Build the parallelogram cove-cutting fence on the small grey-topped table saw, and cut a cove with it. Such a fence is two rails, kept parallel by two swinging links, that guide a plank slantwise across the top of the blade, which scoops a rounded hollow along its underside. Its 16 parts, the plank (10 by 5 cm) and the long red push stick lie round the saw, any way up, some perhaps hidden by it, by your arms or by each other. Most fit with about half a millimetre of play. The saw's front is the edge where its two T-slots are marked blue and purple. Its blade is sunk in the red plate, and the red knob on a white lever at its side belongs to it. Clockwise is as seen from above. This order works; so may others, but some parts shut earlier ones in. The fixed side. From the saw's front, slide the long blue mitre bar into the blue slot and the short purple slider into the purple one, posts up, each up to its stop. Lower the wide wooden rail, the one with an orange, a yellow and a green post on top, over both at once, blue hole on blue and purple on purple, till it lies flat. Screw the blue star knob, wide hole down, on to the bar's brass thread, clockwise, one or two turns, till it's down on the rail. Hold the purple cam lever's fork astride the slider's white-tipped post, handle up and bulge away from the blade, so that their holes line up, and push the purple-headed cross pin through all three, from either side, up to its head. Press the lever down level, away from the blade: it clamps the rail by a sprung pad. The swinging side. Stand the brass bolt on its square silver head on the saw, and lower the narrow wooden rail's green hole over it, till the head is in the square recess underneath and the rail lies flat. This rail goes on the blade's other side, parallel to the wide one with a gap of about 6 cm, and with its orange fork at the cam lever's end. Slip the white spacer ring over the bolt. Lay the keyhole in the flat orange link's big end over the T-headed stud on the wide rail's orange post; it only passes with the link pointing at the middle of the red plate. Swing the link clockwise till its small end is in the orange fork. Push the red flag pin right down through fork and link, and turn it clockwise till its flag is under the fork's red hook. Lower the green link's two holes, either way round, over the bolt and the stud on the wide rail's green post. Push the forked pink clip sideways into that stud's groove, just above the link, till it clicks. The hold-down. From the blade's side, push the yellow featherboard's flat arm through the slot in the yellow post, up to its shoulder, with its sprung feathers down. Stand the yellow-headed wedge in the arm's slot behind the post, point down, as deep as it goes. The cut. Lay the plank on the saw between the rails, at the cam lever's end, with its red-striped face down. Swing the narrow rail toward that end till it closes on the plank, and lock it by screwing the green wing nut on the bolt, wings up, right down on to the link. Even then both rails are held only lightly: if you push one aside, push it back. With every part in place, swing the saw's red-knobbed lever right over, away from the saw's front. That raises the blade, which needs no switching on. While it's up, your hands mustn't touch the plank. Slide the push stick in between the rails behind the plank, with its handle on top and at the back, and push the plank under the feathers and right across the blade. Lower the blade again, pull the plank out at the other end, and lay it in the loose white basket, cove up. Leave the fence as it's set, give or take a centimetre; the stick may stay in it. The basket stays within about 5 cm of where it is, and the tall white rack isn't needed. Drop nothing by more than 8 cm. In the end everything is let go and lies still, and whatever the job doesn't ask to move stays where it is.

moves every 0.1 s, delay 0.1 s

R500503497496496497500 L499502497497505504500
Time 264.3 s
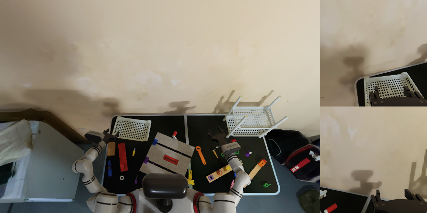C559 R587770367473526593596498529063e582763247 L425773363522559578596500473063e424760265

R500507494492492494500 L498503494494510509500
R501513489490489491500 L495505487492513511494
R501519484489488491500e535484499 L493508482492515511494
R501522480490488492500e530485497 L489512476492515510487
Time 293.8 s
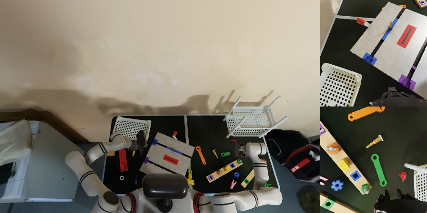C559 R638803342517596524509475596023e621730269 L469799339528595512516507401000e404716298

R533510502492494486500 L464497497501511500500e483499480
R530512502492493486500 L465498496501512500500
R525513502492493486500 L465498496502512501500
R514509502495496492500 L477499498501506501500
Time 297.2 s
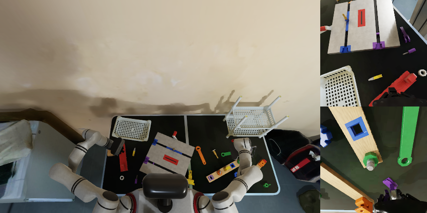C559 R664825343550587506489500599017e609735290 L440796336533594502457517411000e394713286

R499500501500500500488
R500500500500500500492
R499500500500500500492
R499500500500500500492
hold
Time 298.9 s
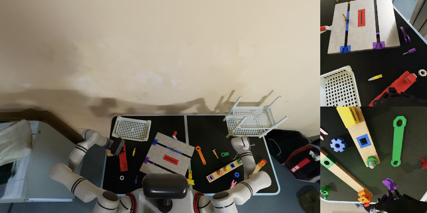C559 R653811342549587508485499599009e615732283 L440796336533594502457517411000e394713286

R471487495
R471489494499498500492
R469490495
R467490496500498500492
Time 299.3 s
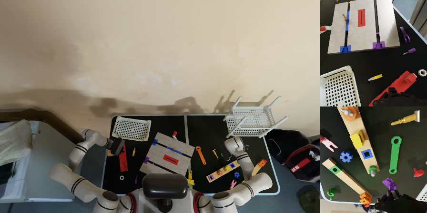C559 R641806339548587509482500598009e616732281 L440796336533594502457517411000e394713286

R466490497
R466491497500498500492
R466492497
R466492498500498500492
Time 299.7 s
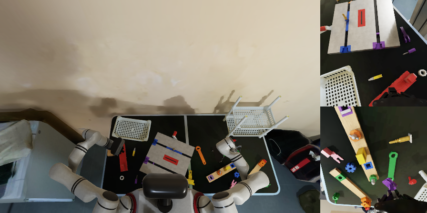C559 R628802337548587510480499598009e613734283 L440796336533594502457517411000e394713286

R466493498
R465493498500497500492
R465493497
R465493497
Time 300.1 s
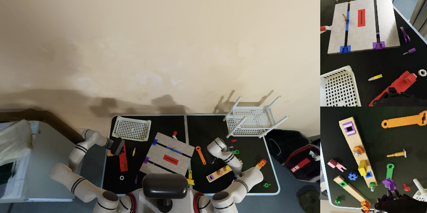C559 R614799335548587511478499598009e609736288 L440796336533594502457517411000e394713286

R465494498500498500492e487496520
R464494498e487493522
R465493498499497500492
R465493498500497500492
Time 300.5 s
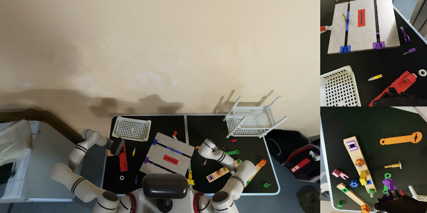C559 R601797333548587512477499597009e603736295 L440796336533594502457517411000e394713286

R464495497500497500492
R464496497e482486524
R464495497500497500492
R465494498500497500492
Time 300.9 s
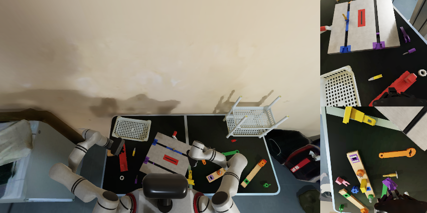C559 R587795331548587513475499597009e594734303 L440796336533594502457517411000e394713286

R464495497499497500492
R464495498499497500492
R464496497
R464497496500497500492
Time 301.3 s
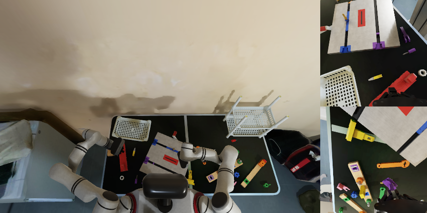C559 R573794329548587514473500596009e583730311 L440796336533594502457517411000e394713286

R464497496500497500492
R464498496
R464498496499497500492
R464499496499497500492e467485509
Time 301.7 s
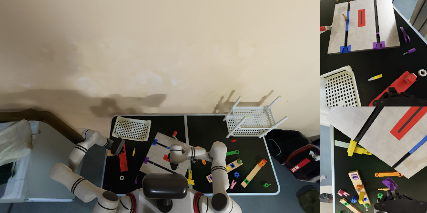C559 R559793327547587515471499596009e570727315 L440796336533594502457517411000e394713286

R464500496500497500492e467482508
R463499497500497501492
R463501496500497500492
R463502495
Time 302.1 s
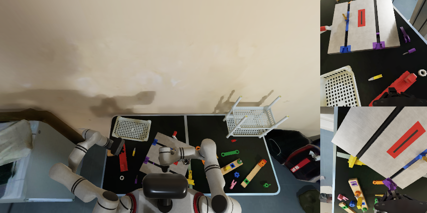C559 R545793325547587516468500595009e557722316 L440796336533594502457517411000e394713286

R462505495500497501492e465485497
R465506496500497501492e468482497
R478503498
R483506498500498500492
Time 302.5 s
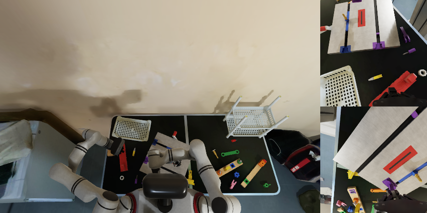C559 R532794323547587518465500594009e545718315 L440796336533594502457517411000e394713286

R485510498500497500492
R484511498500497500492e484490496
R488508498e485486497
R491503500
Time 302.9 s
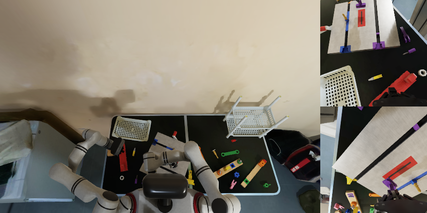C559 R527798322547586519462500593009e539717313 L440796336533594502457517411000e394713286

R496504501
R499507500
R499508500500499500492
R499508500e498495500
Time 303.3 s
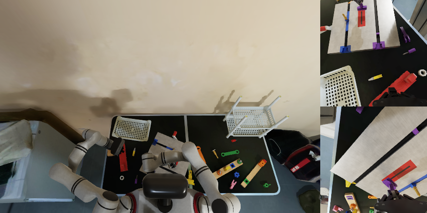C559 R526800322547586519462500592009e537716312 L440796336533594502457517411000e394713286

R499508499e497494500
R498506500
R499503501
R498501501
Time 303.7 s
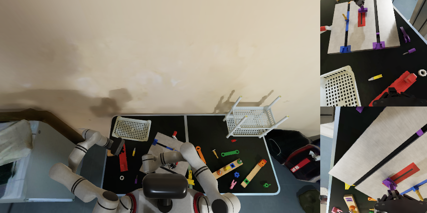C559 R526803322547586520461500592009e536715312 L440796336533594502457517411000e394713286

hold
hold
hold
hold
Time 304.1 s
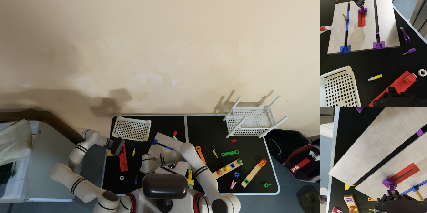C559 R526803322547586519462500592009e536715312 L440796336533594502457517411000e394713286

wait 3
R501502501
R501505502
R501505501
R501505500
R501504500
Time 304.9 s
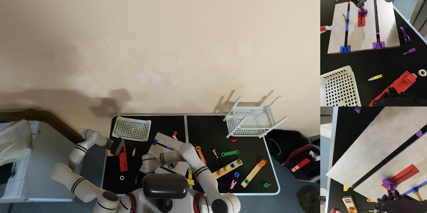C559 R525804322546586520461500592009e536716311 L440796336533594502457517411000e394713286

R501504500e499495501
R501503500e499494501
R500500500
hold
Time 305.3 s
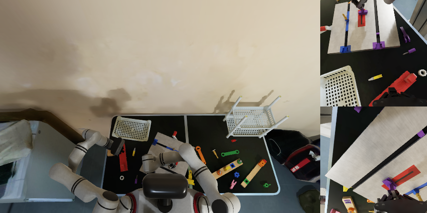C559 R526805323547586520461500592009e535715311 L440796336533594502457517411000e394713286

hold
hold
R500500500500500500514
R500500500500500500510
R500500500500500500508
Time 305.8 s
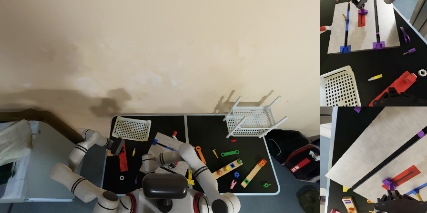C559 R525805322547586520461500592014e535715311 L440796336533594502457517411000e394713286

hold
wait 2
R496492499
R492483497
R490480496
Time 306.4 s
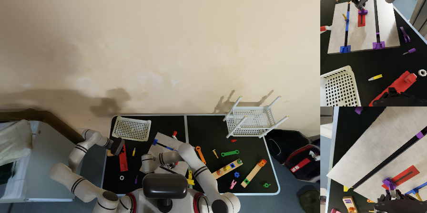C559 R524803322546586519461500592018e534714311 L440796336533594502457517411000e394713286

R491481497
R495489499
R499496500
hold
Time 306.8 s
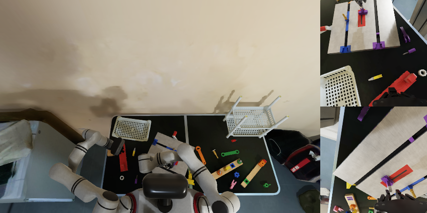C559 R521798321546586520461500592018e532710311 L440796336533594502457517411000e394713286

hold
R502490503502502503500 L507499499498494503500
R503481506504504506500 L515497497496487505500
R510480515506507510500 L526493496497489505514
R516483521507509512500 L530492496498491505507
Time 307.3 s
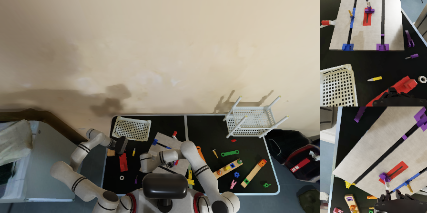C559 R522793322542588521465494593018e537707313 L444796335529596501468511406001e395712288

R522488526506510513500 L533491495498493504506
R524491525505510513500 L533492494498494504500
R528495524505509512500 L533493494499494503500
R529497522505508511500 L534493494499495503500
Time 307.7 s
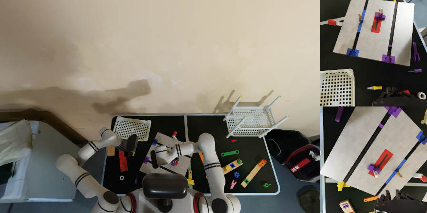C559 R530789331528593524479482596018e557703319 L457792333523597501481506402007e400710296

R531499520504509510500 L534493494499495503505
R532500519503509510500 L535493494499495503505e526505522
R533502517503508510500 L534493494499496503506e528506521
R534502515503508510500 L535493494499496502500
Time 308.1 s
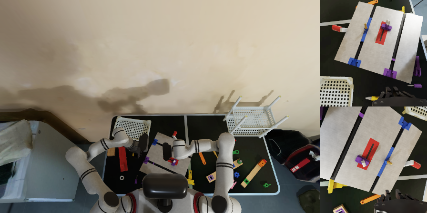C559 R541788339517595526493475597018e578702318 L471790331519598501491503400011e409710304

R534503513502508510500 L535494494500495502500
R535504513502508509500 L534495494500495503500
R536505510502508509500 L534495494499496503505
R536505508502508510500e545507466 L535495494499495502505
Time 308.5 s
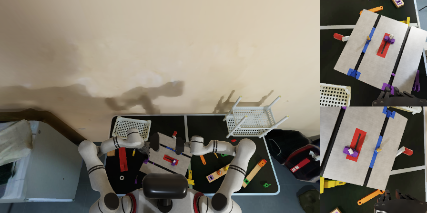C559 R554790345506596527506473596018e599702310 L485787329516599501500501400014e422710312

R537506506502508510500e542507462 L534496493500494503505
R538508504501509510500 L534496493500495503500
R537508501500509510500 L534497493499495503500
R537507501500510511500 L534497494499494503500
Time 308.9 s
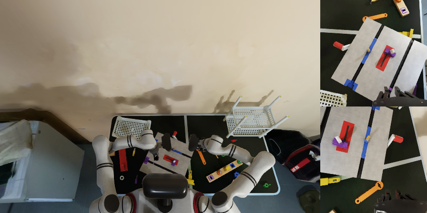C559 R567792348495596528519473594018e615704296 L499786327512599501509500400019e437708317

R537507497500511512500 L535499493500494503500
R537508495500511513500 L535500493500493503500e544502499
R534508491499512514500 L534502493499492504500e545503495
R529507489498512515500 L532504493499492504500
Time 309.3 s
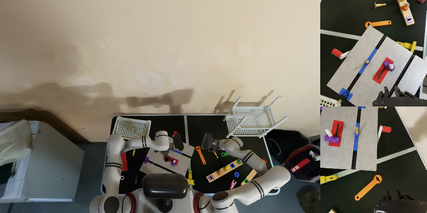C559 R581795348482594530535478591018e624703281 L512785325507600501520499402019e453708318

R518505492498508510500 L521503495500496502500
R510503493498507508500 L515506496500495502500
R504500495499505508500 L514510498500492503500
R505502494499506507500 L514511497500493503500
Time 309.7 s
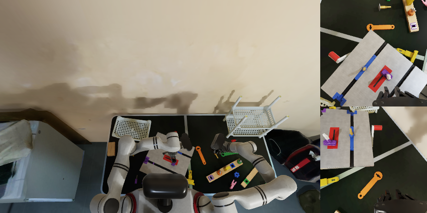C559 R587796345472591530547486587018e627705272 L521787323503600500530499405019e466708316

R503502495499505506500 L512508497500494503500
R502502497499502503500e500509494 L506504499500497502500
R501501499e500507498 L503505499501499500500
R499502498 L501507500501499500500
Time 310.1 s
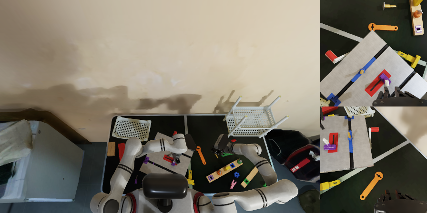C559 R589796344468590530552490585018e628707269 L525790322500600500537500407019e472709314

L500508500500499501500
L500508501
L501507501500499500500
L501507500500498500500
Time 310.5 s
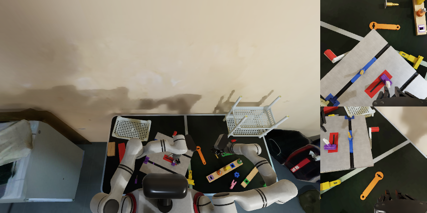C559 R589796344468590530552490585018e627707269 L525793322500600500538500407019e473710314

L500506500
L500503500
hold
hold
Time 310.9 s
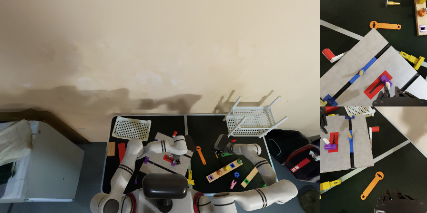C559 R589796344468590530552491585018e628708269 L525795322500600500539500408019e473711313

hold
L499508501500502500500
L498514501500504500500
L498512500
L500510500
L500510500
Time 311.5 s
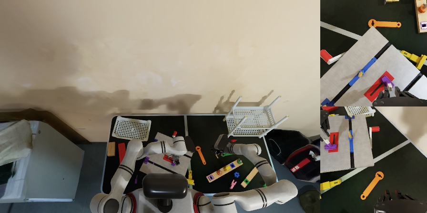C559 R589796344468590530552491585018e628708269 L524798322500600500536500407019e473713313

L499510499
L500507500
L500506500
L500506500e500497501
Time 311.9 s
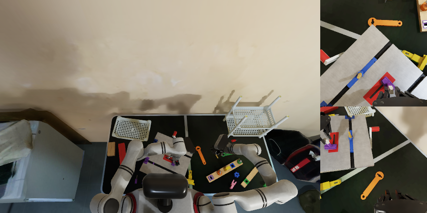C559 R589796344468590530552491585018e628708269 L525802322500600500536500407019e473715313

L499507500e500496501
L500506501
L500504502
L500502500500500500481
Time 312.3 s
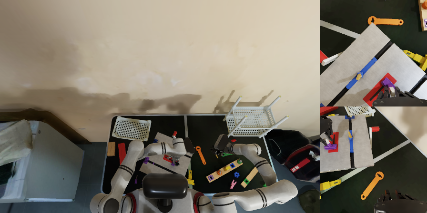C559 R589796344468590530552491585018e628708269 L525804322500600500536501407019e473714313

L500501500500500500481
L500501500500500500491
L500500500500500500492
L500500500500500500492
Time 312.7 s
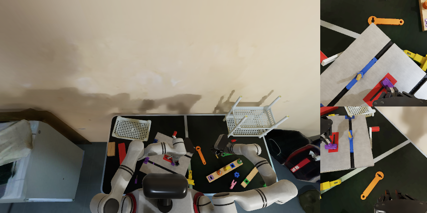C559 R589796344468590530552491585018e628708269 L524805323500600500536501407009e473714313

L500500500500500500492
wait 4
L500490500
L500479500
L499474501500507500492
L496476501500514500492
L490479502500517500492
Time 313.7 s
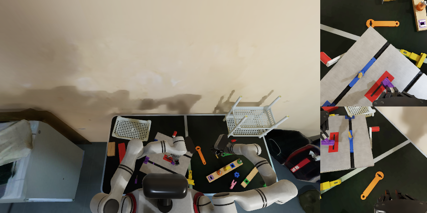C559 R589796344468590530552491585018e628708269 L524798322499600500529500404009e472711314

L485482503500518500492
L478486504500518500492
L475488504500518500492
L470490506500517500492
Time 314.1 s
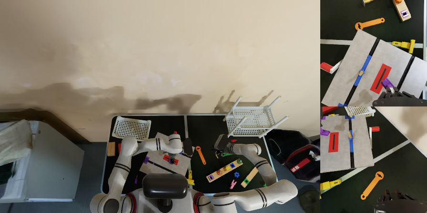C559 R589796344468590530552491585018e628708269 L518791323500600501502501400009e465707316

L467493506500517500492
L465496506500517500492
L465498506500516500492
L464500507500516501492
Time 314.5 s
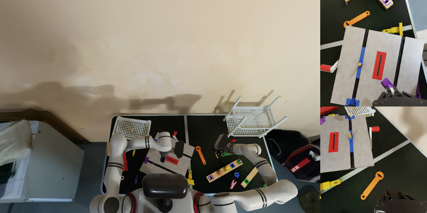C559 R589796344468590530552491585018e628708269 L505789325500600501476501403009e453706319

L464502506500515501492
L464504505500515500492e466508498
L464506506499515500492e466509496
L465508507500515500492
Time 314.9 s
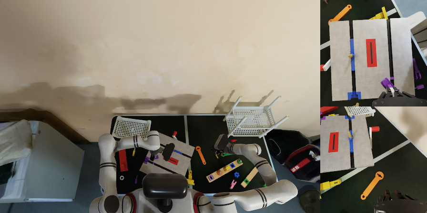C559 R589796344468590530552491585018e628708269 L491790327500600501453500412009e440707318

L466508506500516500492
L467511505500517500492
L468513505500517501492
L472516504500517501492
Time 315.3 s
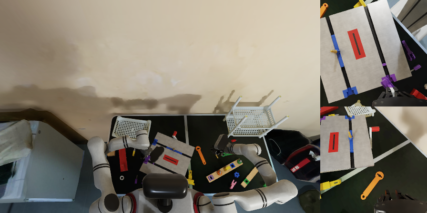C559 R589796343468590530552491585018e628708269 L478794329500600500432500427009e428709315

L478516504500516500492
L487510502500510500492
L491510501500509500492
L494512501500511500492
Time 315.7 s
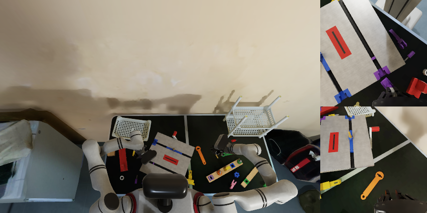C559 R589796344468590530552491585018e628708269 L470799330500600500419500442009e422711312

L493512501500510500492
L496508501500506500492
L498507500500503500492
L500507500
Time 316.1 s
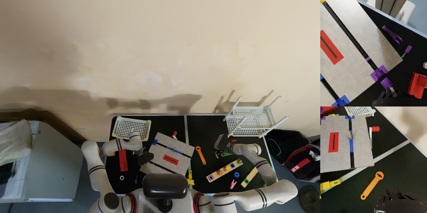C559 R589796344468590530552491585018e628708269 L468803330499600501412500452009e420713311

L500507500500502500492e500509498
L499507500e500509498
L499507499
L500506500500501500492
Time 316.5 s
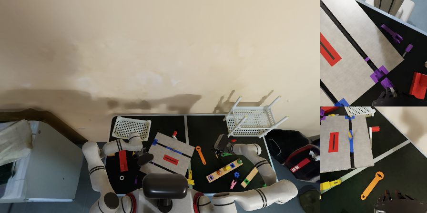C559 R589796344468590530552491585018e628708269 L468806330499600501411500454009e420716310

L500504500
hold
hold
hold
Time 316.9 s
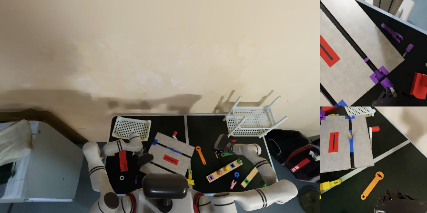C559 R589796343468590530552491585018e628708269 L468807330499600501411500454009e420717310

hold
L503500499
L505500497499500499492
L506499497
L506499497
L507499497
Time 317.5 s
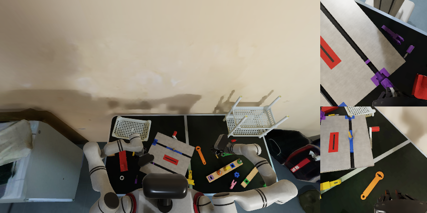C559 R589796343468590530552491585018e628708269 L470807329500600500411500454009e421717311

L506499497
L506500497
L506500497
L507500497
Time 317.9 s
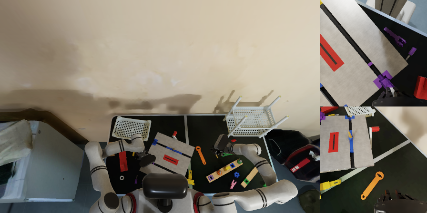C559 R589796343468590530552491585018e628708269 L472807328500600500411500454009e423717311

L509500496
L511500495
L511500495
L500500500500500500492
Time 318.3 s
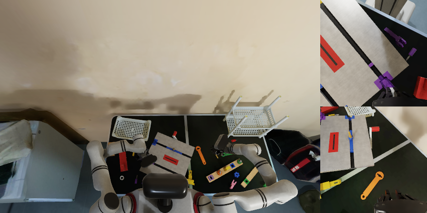C559 R589796344468590530552491585018e628708269 L473807328498600500411499454009e424717312

hold
hold
hold
hold
